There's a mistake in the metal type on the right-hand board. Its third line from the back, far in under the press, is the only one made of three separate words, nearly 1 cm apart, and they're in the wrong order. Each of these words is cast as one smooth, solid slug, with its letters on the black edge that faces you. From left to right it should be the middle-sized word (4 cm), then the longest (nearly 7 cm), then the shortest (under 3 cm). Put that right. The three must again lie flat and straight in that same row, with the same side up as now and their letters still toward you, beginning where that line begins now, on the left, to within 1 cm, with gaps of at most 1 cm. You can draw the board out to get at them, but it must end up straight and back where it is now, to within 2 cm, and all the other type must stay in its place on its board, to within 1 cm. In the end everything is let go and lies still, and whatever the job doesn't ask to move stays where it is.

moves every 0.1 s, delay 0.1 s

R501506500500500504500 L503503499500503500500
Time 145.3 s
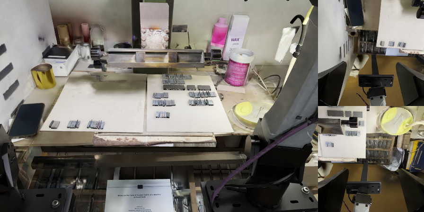C537 R558527386499587549600497508087 L421527375497587549600498509087

R502512499500501507500 L507505498500507500500
R502523499500501515491 L514511497499514501494
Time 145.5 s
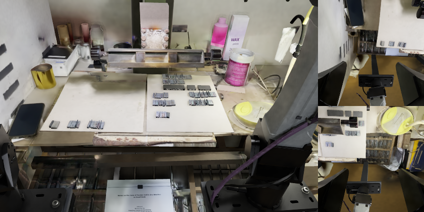C537 R559528386498588548600498507087 L421527375498588548600498509087

R502526499502501521491 L521513495500521502494
R500527499504500525488 L529513494502527502491
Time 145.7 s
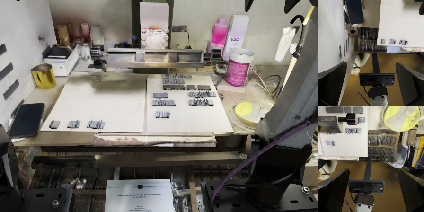C537 R560534385494590544600505503081 L422531374499589545600499505084

R497525502506499527493 L531511493503530501494
R494525504507498528489 L530510493504531501492
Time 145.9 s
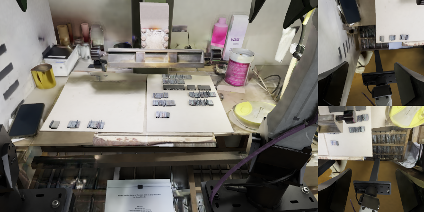C537 R562541384485589542598517499074 L426534373504590543600499492079

R494524505508498528493 L530511495504531501495
R493524505509497528489 L531513495503531501492
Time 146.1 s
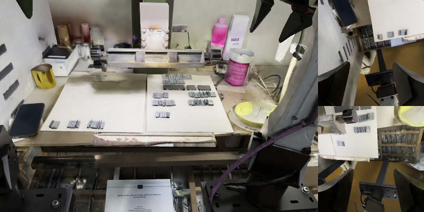C537 R563547384474587542595530496068 L430537372509591541598500479074

R494525505508497528493 L531513494503531500495
R493527505507498529489 L531513494503531500492
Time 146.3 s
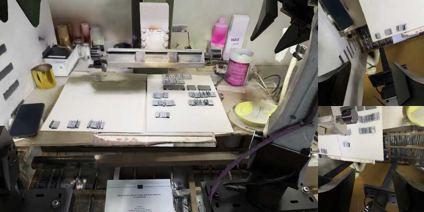C537 R564552383464582544590542494061 L434540371514591539594500465070

R494530506506498529493 L531513493503531500495
R493531504506499530491 L531512493503532500492
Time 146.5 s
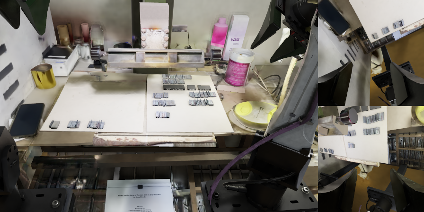C537 R564558383455577545584554493055 L438544370519592535588500452065

R493531504507499529495 L531513493503531499494
R493532503507500529494 L530513492503531499492
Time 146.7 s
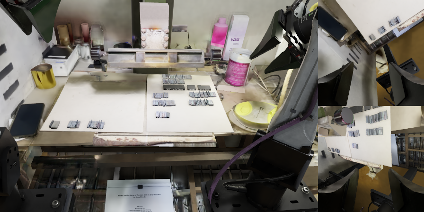C537 R564565383445570545576564492050 L443547370523592532580500440060

R492532503507501529500 L530513491502530499495
R493519503507501522500 L522506493503523498500
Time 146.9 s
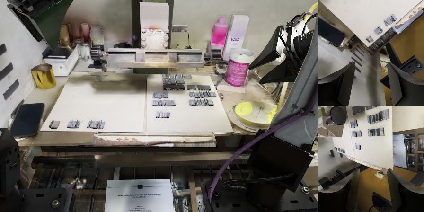C537 R564572383437563546567574491047 L447550369527592527571500430056

R493519503507501522500 L522507493502523498494
R493521503507502523500 L523510492502524498495
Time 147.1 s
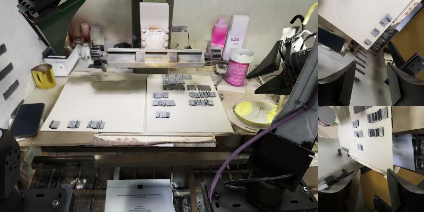C537 R563578382431556546559580491046 L449552368529592524563500422053

R493518501505502521500 L522508492501521498500
R491522499503503523494 L523510491500522498495
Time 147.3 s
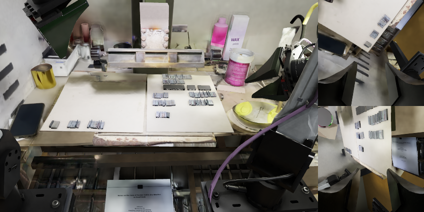C537 R563583383427549547552585491046 L452554367531593521555501416049

R492521501505504524494 L524511492500523498495
R493516501504504521500 L521511492499520498500
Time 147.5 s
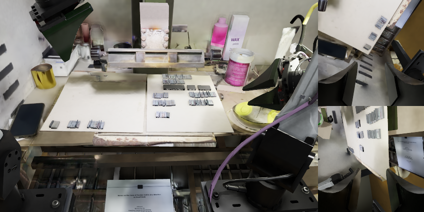C537 R562588382423543547544589491042 L455555367533593519547502412047

R494516500503505521500 L521512492498520499494
R495510501504505520500 L519513493498519499495
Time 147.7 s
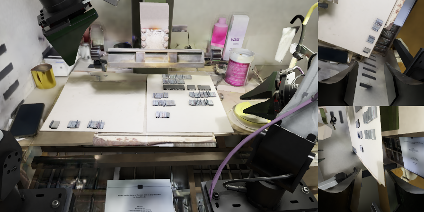C537 R561594382420536547536593490040 L458557366534593516538502408044

R495511501503505521500 L520514492497519499500
R497504501501505518500 L515512492497515498500
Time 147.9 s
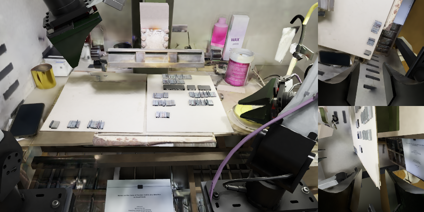C537 R560598381418530548530595492040 L460558366534593513531502405040

R498495503501505515495 L515510492498515498495
R500489504500506513495 L516510492497515498495
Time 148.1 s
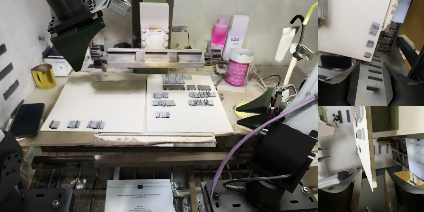C537 R560602381416524548524597493039 L461560366535593510525502403039

R500490504499506513500 L517511491497515498500
R499491502497505513500 L515510492496514498500
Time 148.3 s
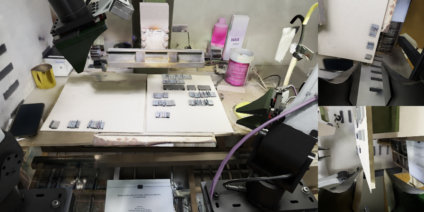C537 R560603381416522549523597495036 L463561365535593508519502402036

R499490502496505513500 L513509491497512498500
R500488502496505512500 L511507492497510498500
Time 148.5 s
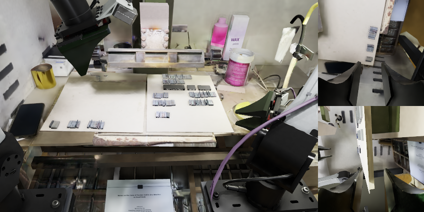C537 R559604381415520549521598496036 L465562365535593506513501401036

R500486502496505511500 L511507491497509498500
R500485502496505510500 L511507491496510499500
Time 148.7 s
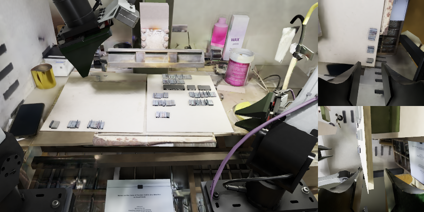C537 R559604381415519549519598496036 L466563365535593505510502401036

R501485503495505510500 L511508490496510499500
R501486503495505510500 L509507491496508499500
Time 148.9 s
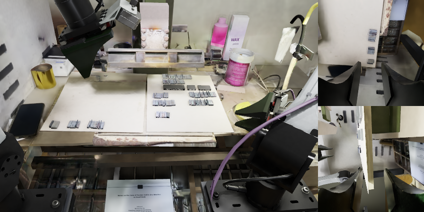C537 R559604381415518550519598497036 L467564365535594504507502400036

R501486503495505510500 L507505491496506498500
R500487501495504509500 L505503492496505498500
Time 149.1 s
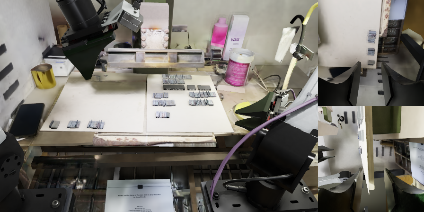C537 R560604381416517551518598497036 L467564365535594503504502400036

R498488500495503508500 L505504491496504498500
R498490499495501506500 L505503491496504498500
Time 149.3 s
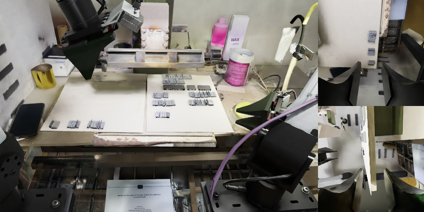C537 R560603382416515552515599496036 L467564365535594503504502400036

R498493499496500504500 L505503491496504498500
R499497498497500502500 L504502492497503498500
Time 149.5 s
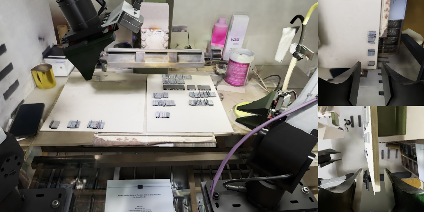C537 R560601382416513553512599494036 L468565364536593502503501400036

R499499499 L503502494497502499500
L501501496
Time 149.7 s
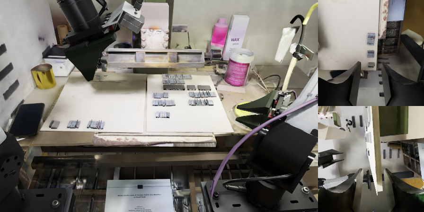C537 R560601382416513553511599493036 L469565364537593501501501400036

L500500497
L499500497
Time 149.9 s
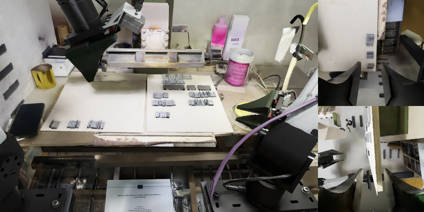C537 R560601382416513553511599493036 L469565364537593500500500400036

L499499498
L499499498
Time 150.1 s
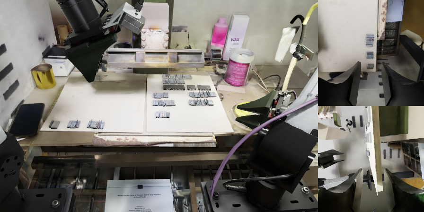C537 R560600382416513553510599492036 L469565364537593500500500400036

L499499498
L499499498
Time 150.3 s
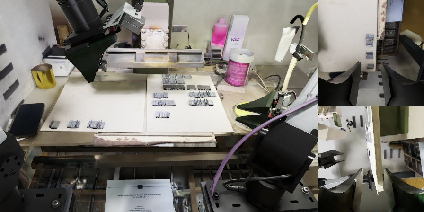C537 R560600382416513553510599491036 L469565363537593499500499400036

hold
hold
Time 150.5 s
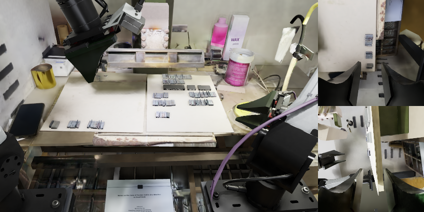C537 R560600382416513553509599491036 L469565363537593499500499400036

hold
hold
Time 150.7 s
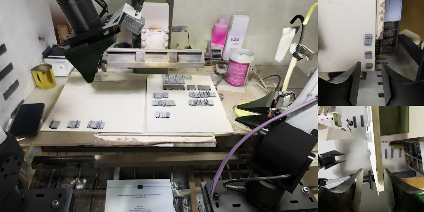C537 R559600382416513553509599490036 L469565363537593499500498400036

hold
hold
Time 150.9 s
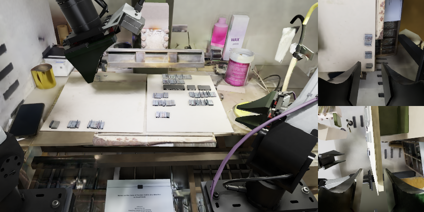C537 R559601382416513553510599491036 L469565363537593498500498400036

hold
hold
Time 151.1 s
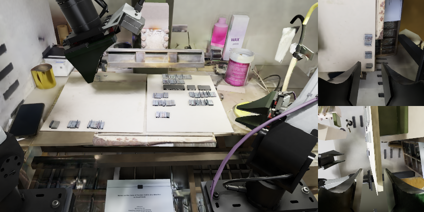C537 R559601382416513553510599491036 L469565363537593498500498400036

hold
R493501500496497503500 L502500502
R486503501491495505500 L504501502
R474506501486490508500 L511503504
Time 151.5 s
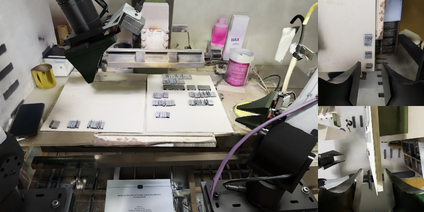C537 R559601382416513553509599490036 L469565363537593498500498400036

R463508501482486510500 L516505506501499499500
R461509499483485509500 L525508510502498498500
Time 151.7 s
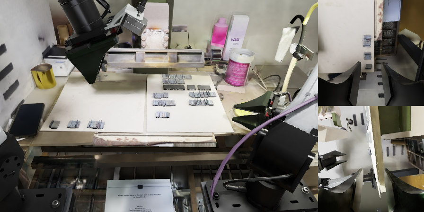C537 R555601382413513548507599485036 L471566362537593497499497400036

R465511498485486507500 L531509516503497497500
R479509499490491504490 L539511519504497496500
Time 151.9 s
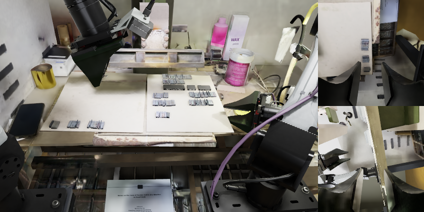C537 R549601382409513539504598478036 L474567361536593495498495400036

R488508499494495502490 L543512522504496495500
R495508500496497501494 L533506521505496495500
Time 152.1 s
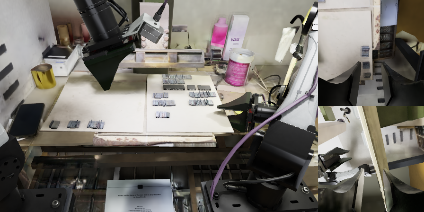C537 R545601382407513535504597475029 L479570362537593494497494400036

R497506500496498501473 L535505523506495495500
R497506500497498501473 L539505523506495494500
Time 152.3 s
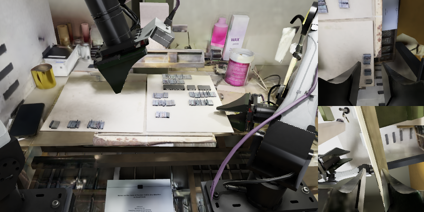C537 R545602381407514534505597475020 L484571363537593494498494400036

R496503500496499503487 L533504520505496495500
R496500495494499504492 L536506521505496495500
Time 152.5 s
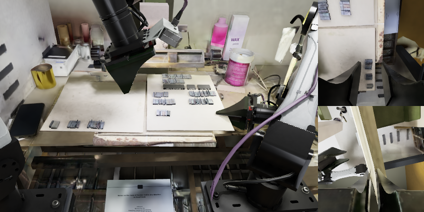C537 R545603382407514534507597477009 L489573364539592495499495400036

R497498490493498504492 L539507523505496495500
R497497490493498504492 L534504521505497495500
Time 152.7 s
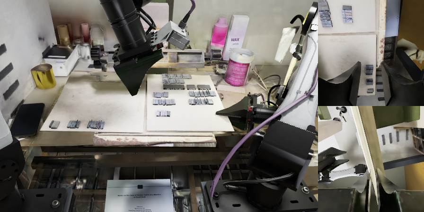C537 R545603382407514534507597479009 L493574365539592495499495400036

R498497477492497504492 L536507521505497495500
R498497464490495504492 L538507522505496494500
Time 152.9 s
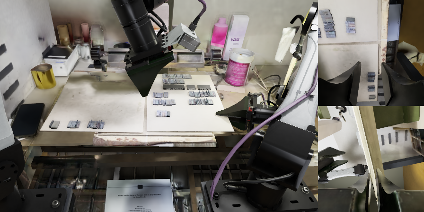C537 R545603382407514534508598481008 L498576366540591495499495400036

R497496464489495504492 L533504521506496495500
R500496456489493504492 L535505520505497495500
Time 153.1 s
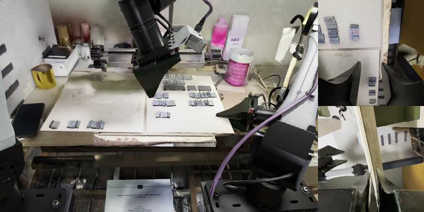C537 R545603379408513536507598482008 L503577368541591495500495400036

R500495447488490504492 L534505520505496495500
R499495443488488504493 L535505521506496495500
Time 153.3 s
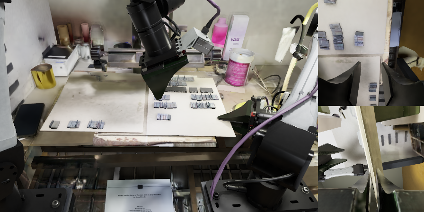C537 R546603376408513537507598482008 L507578368542590495500495400036

R499495437488486503493 L537507521505497495500
R498495433488483503493 L537507521505497495500
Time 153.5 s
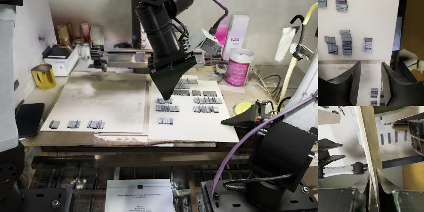C537 R547604371409513538507598482008 L511580369543590495501495400036

R497495433488482503493 L536506522506497495500
R496494435488481503492 L534507521506496495500
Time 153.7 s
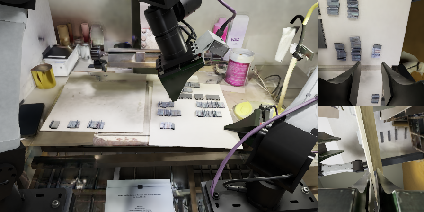C537 R548604366409513538507598481008 L516581371544590496501495400036

R495494439489480503492 L532506520505496495500
R495494444489480503492 L530505520505496495500
